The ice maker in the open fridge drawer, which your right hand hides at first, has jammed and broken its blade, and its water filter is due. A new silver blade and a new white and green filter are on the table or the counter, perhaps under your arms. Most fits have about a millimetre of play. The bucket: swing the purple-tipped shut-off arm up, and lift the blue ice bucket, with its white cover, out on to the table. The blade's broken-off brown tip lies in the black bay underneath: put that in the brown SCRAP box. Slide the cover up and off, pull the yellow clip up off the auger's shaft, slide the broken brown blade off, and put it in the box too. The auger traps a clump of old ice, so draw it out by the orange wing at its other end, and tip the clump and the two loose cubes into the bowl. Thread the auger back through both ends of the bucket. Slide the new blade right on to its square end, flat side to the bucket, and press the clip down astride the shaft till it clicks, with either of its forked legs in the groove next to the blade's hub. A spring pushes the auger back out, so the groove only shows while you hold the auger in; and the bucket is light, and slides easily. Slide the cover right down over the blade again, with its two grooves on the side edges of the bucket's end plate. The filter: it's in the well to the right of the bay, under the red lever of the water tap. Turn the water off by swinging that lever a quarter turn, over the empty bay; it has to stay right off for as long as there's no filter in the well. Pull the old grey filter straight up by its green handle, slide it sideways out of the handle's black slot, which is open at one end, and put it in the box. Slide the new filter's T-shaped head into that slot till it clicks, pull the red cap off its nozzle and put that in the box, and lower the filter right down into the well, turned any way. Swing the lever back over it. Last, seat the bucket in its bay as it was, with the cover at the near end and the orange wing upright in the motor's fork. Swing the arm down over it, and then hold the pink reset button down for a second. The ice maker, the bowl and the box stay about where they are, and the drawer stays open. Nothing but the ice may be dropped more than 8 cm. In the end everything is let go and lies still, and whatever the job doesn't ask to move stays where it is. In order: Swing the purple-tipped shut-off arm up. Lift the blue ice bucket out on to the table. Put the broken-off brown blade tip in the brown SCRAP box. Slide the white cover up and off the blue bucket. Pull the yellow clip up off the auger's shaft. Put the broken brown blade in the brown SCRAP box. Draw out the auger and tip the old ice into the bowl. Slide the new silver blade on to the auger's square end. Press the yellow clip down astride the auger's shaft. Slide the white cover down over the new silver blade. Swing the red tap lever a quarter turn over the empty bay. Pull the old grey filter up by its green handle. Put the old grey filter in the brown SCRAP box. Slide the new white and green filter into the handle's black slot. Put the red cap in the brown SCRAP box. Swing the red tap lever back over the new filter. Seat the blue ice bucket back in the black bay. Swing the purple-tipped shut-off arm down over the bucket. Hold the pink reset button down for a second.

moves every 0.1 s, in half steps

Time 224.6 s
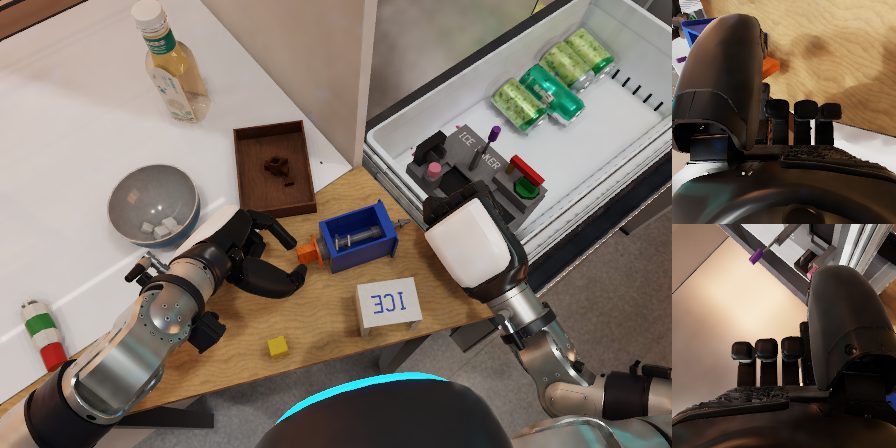C566 R535646324478576561430444545019e583607251 L482640303579558519533485407029e428610242

R463488559442532527500
R464482545440528526500e482502557
R469480534438524524500e479500559
R474472520438518526500
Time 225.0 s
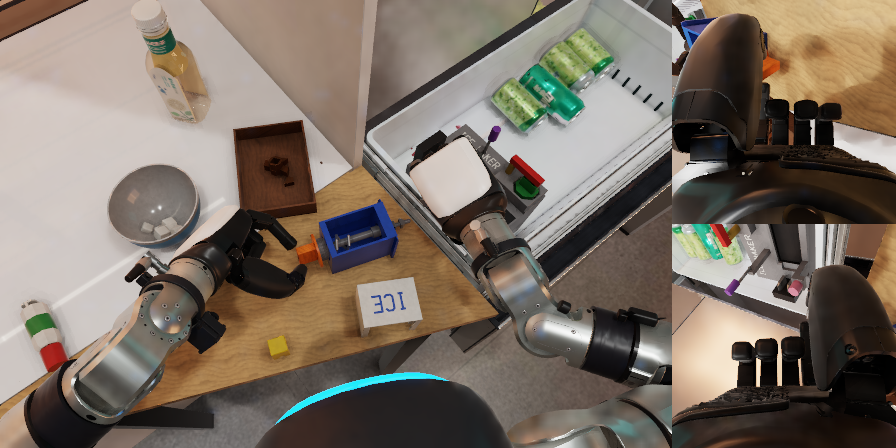C566 R530647331474592531449460576019e580608262 L482640303579558519533485407029e428610242

R482464516438514526500
R495460505438512528500
R500456498438510528500
R509450490439506530500
